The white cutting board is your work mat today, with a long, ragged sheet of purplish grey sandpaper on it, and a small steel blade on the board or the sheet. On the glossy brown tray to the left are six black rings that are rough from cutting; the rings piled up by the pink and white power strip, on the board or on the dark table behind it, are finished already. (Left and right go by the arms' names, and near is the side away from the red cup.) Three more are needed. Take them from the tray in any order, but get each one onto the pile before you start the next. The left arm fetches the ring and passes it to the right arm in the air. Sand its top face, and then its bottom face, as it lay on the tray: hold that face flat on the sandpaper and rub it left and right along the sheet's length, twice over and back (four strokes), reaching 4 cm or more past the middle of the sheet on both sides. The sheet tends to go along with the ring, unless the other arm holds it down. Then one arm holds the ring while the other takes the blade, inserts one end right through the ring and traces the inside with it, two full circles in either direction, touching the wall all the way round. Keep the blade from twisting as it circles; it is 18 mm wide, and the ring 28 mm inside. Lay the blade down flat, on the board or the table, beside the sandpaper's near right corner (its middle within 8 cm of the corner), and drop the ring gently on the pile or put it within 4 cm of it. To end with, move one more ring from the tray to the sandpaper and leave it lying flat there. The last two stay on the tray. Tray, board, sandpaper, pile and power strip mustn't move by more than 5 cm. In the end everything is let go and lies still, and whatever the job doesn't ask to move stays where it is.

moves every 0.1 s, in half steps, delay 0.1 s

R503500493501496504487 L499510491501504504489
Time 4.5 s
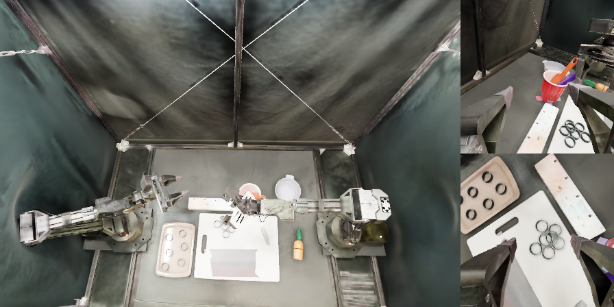C564 R501764313440579510549526583066 L461741335590508544544472415065

R503502486501492509487 L499518484499506510489
R507500471503484519492 L498536465498514518493
R511492459506478530500 L497552449496520527500
R508486466505484525500 L497542459497516521500
R510488464506484527500 L495542457500518524500
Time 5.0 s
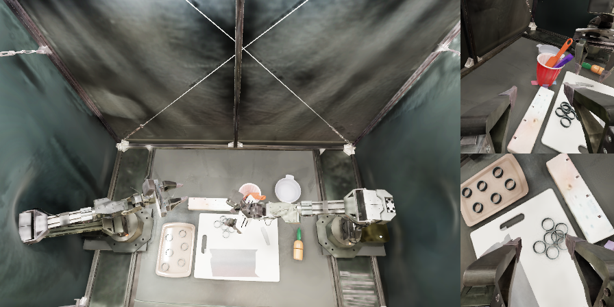C564 R502767309432573506539529587053 L461748329591519536540476411055

R513492462507480532500 L495550453500520529500
R510490469506484527500 L498540461498516523500
R512490471506486530500 L497542459501518526500
R515494468509484535500 L496548455500520532500
R519496463513480542500 L496552447500524536500
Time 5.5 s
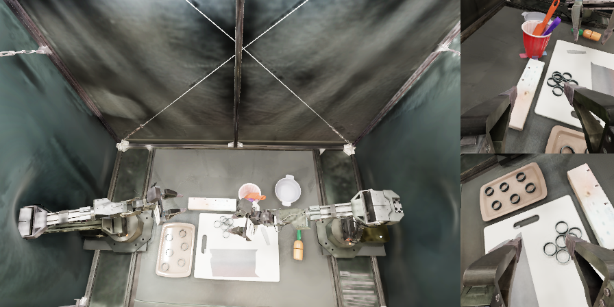C564 R505767302419558501523531592053 L459759320590538523531483407055

R520494462516480545500 L499548448500524539500
R522494468517484544500 L499540452501524538500
R524498474517488544500 L501538456501524538500
R527504487521494542500 L501536458502524539500
R527506494523498542500 L501534458502524539500
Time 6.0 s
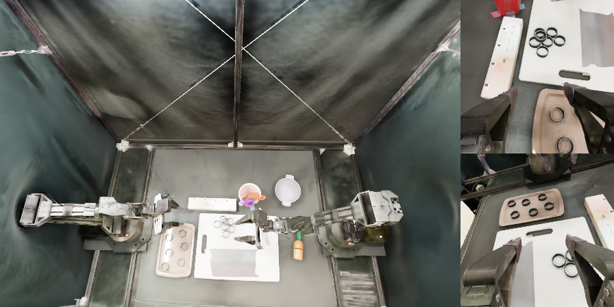C564 R509767296404529495502522598053 L457772309577564508517491402055

R524506500524502539500 L501532458502524539500
R524506508525504537500 L502532460504524538500
R520506508518504527500 L502530460504522538500
R516504509512504518500 L502528460504522538500
R511504505507502507500 L503528462506522537500
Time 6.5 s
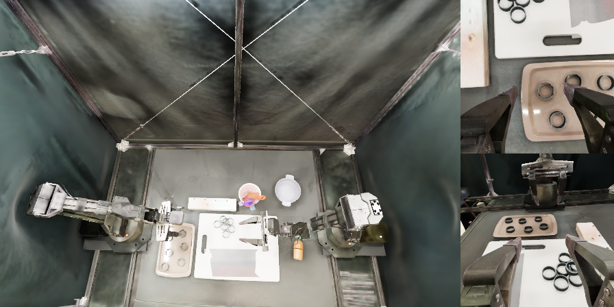C564 R513767296400503499499505600053 L455782300553585498501497400055

R507504503 L503528462506524537500
R504504499 L504528463507524536500
R504506499 L504526463507522536500
R504506499 L507512474506514523500
R503504501 L506510477505514518500
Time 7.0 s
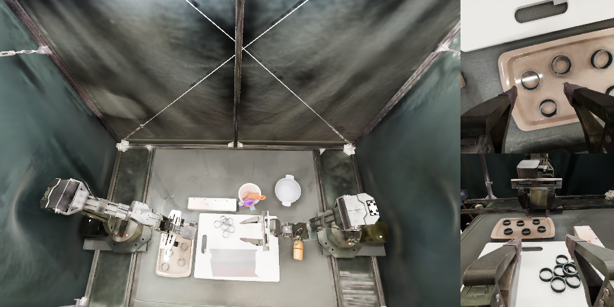C564 R514767297400501500500503600053 L453790293526596497486501401055

L507510478505514518500
L506510477505514518500
L508504483503510512500
L507502486503508508500
L508500487503508508500
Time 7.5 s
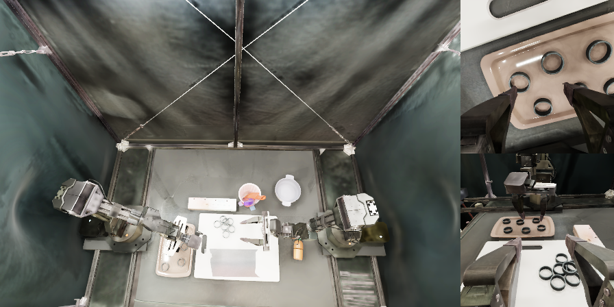C564 R514768297400501500500503600053 L452795289509600500476502403055

L510500483503508508500
L508500483504508509500
L509500484503506508500
L508498487501504504500
L511496491501504502500
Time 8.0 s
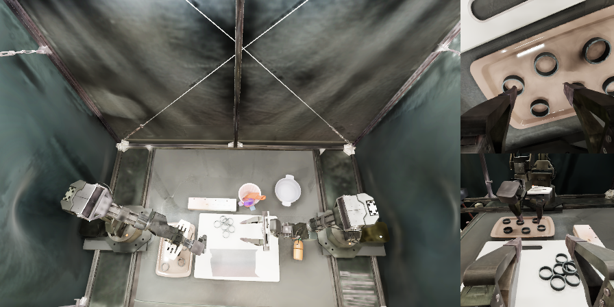C564 R514768297400501500500503600053 L451798287500600503470503405055

L509492492
L510490493
L510490493
L511490495
L511488495
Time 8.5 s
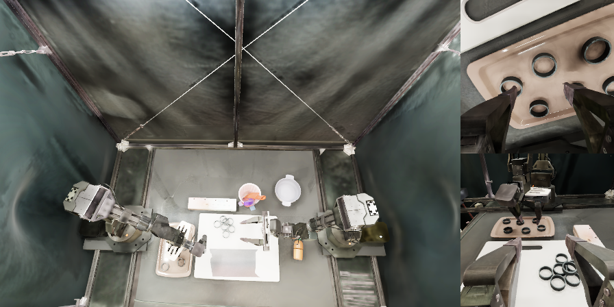C564 R514768297400501500500503600053 L451799286498600504468503405055

L507490496
L505492497
L503496498
L504496499
hold
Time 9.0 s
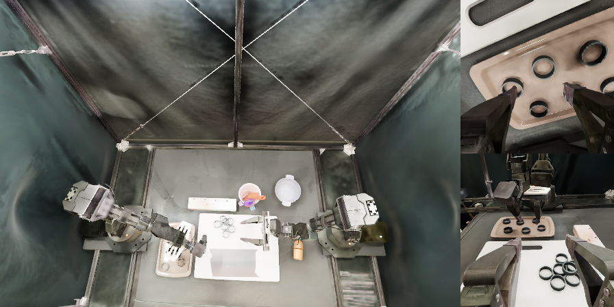C564 R514768297400501500500503600053 L452797286499600503468503405055

hold
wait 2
L508500490
L515500483
L513506484
L505514489
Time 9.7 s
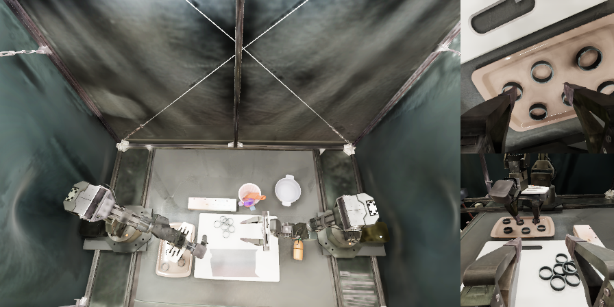C564 R514768297400501500500503600053 L454797284500600503468503405055

L502526496
L501534497
L497538499
L491538501
L487530502
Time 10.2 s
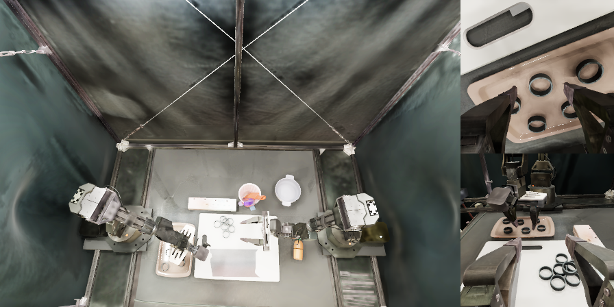C564 R514768297400501500500503600053 L457801283501600503468503405055

L486522504
L486514504
L486512504
L486512504
L486512504
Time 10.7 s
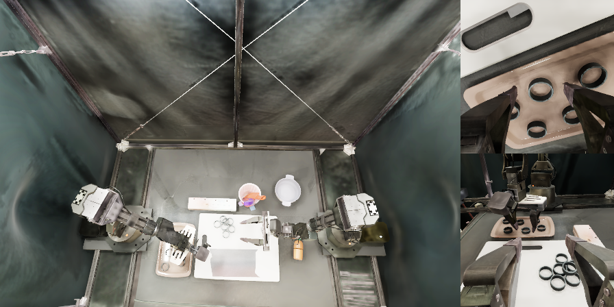C564 R514768297400501500500503600053 L456803283501600503468503405055

L489508502499498503469
L494504502499498503469
L498502501500498500481
L498500501500500500493
L498500501500500500493
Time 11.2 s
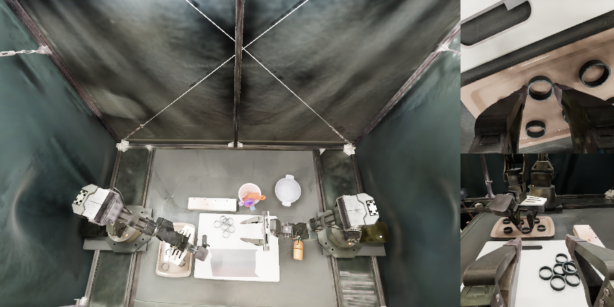C564 R514768297400501500500503600053 L455804283500600503468503405031

L498500501500500500493
L498490501
L498478501
L503458501498502497490
L510442501497502492490
L526442499493508478504
L537450502490512468500
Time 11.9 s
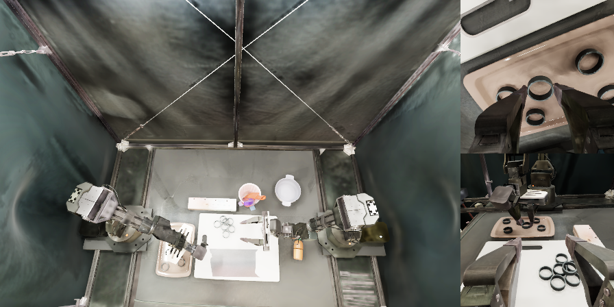C564 R514768297400501500500503600053 L454799283501600502467503406031

L544458504490516461490
L541468507491518458490
L543470507494520456504
L544468509496518455500
L544470509499520455490
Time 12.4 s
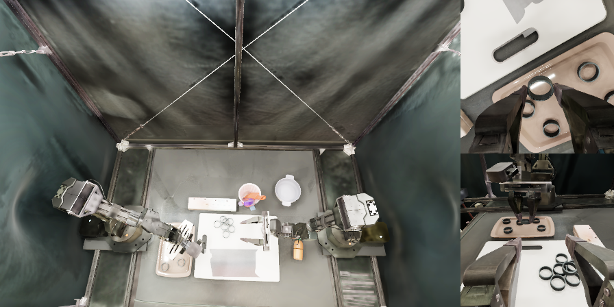C564 R514768297400501500500503600053 L462791284529596494456507410031

L546470510500520454490
L546470510504520456504
L547470509507518457500
L548470511511518456490
L548470511513518455490
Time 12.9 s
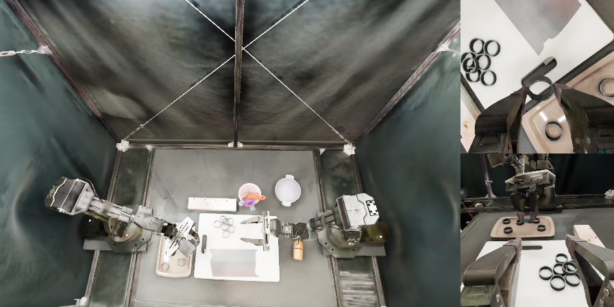C564 R514768297400501500500503600053 L471785285556582489447525419031

L549470513516518456504
L549470513520518458500
L549472513522518461490
L550474510524516460490
L549476513525510462504
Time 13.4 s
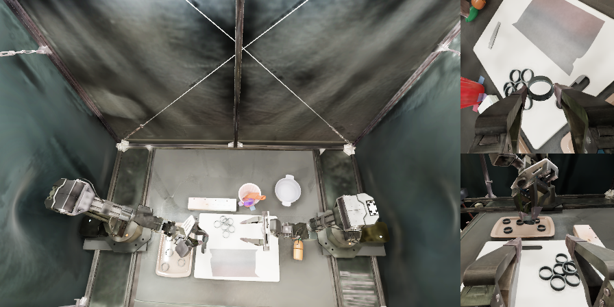C564 R514768297400501500500503600053 L482780287577563487446552433031

L551474514522504461500
L549476513525506462490
L548478511529508464490
L547478512530508465504
L547478512531506464500
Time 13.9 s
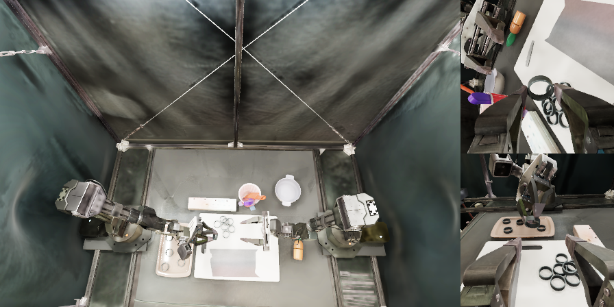C564 R514768297400501500500503600053 L492775290591541491460577451031

L547480512533504466490
L549478513533502466490
L552474513533500466504
L549474513529498468500
L538476510521498474490
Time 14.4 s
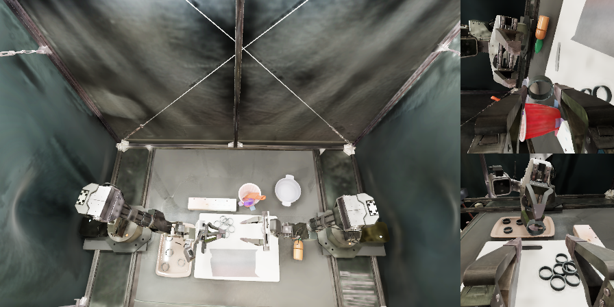C564 R514768297400501500500503600053 L500773292597522494478594475031

L533478509517498479490
L530482509515498480504
L529480507514498481500
L527480508514498481490
L522482507510498486490
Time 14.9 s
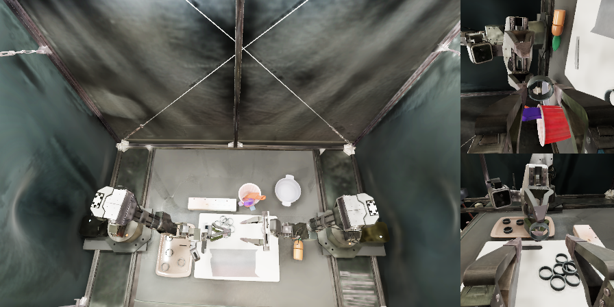C564 R514768297400501500500503600053 L506772293600509497490599489031

L521482505512496485504
L523482506513496484500
L519482504510498486490
L513484501503498491490
L510486501500500493504
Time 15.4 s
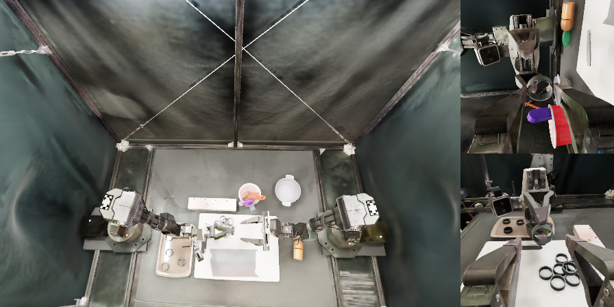C564 R514768297400501500500503600053 L509771294600502499498600497031

L509486499
L508488502499500496490
L508486502
L507488503499498496504
L504492502
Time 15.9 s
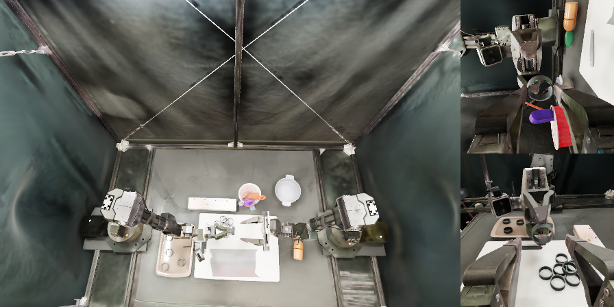C564 R514768297400501500500503600053 L509770294600501499499600498031

L500496500499500498490
hold
L500500500500500500504
hold
R501504502 L500500500500500500490
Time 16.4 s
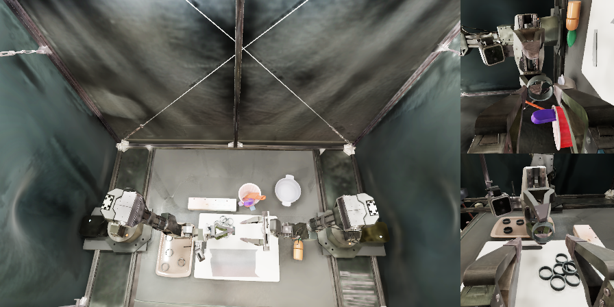C564 R514768297400501500500503600053 L510769294600500499500600498031

R499510503
R489512502 L500500500500500500504
R479510502
R475502502 L500500500500500500490
R478496503
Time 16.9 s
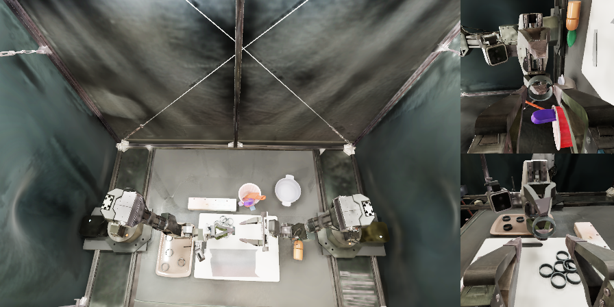C564 R513770297400502499499502600053 L510769294600500499500600498031

R481496503 L500500500500500500504
R479496505
R476494504 L500500500500500500490
R476494504
R479496505 L500500500500500500504
